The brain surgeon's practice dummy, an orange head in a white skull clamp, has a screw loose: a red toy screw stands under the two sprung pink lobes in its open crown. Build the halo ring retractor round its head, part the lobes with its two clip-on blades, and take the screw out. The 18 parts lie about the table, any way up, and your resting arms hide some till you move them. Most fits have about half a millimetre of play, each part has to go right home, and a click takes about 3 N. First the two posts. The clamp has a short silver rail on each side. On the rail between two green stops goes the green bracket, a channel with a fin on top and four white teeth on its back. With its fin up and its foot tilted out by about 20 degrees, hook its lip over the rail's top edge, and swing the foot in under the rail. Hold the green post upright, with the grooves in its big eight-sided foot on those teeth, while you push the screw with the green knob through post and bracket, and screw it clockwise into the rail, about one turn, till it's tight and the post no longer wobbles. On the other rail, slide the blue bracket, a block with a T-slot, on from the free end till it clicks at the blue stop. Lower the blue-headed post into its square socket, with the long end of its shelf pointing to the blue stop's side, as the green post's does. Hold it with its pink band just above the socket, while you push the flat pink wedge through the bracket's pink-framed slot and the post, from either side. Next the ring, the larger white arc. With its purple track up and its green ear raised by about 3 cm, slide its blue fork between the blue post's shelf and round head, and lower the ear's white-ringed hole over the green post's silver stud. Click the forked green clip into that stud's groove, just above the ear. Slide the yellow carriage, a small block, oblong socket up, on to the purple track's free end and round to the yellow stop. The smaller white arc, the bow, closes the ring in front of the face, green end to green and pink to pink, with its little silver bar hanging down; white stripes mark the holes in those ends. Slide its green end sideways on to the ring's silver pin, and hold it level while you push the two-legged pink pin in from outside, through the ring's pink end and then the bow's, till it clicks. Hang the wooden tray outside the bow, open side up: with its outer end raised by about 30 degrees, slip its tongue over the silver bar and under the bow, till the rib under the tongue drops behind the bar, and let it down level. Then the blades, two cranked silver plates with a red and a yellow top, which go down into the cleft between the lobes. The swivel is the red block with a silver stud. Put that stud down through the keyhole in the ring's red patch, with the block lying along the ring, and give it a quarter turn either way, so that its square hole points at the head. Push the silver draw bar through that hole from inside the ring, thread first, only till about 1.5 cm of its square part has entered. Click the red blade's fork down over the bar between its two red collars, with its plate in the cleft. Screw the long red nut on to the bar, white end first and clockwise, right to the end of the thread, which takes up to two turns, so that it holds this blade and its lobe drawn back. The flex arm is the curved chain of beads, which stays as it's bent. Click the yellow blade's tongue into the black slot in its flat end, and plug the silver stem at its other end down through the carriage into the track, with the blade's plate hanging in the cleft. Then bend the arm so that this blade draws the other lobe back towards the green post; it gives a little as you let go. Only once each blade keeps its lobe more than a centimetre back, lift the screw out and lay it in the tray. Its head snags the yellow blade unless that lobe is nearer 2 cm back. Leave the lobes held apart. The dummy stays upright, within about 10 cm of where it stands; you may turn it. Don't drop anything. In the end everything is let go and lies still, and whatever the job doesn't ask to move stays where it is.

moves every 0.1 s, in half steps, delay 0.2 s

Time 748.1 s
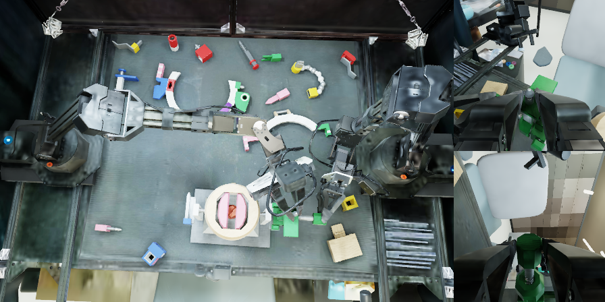C575 R559722264471503404504600502027 L539699263540546421588503547012

R473502505
R473502505
R475502506
R475502506
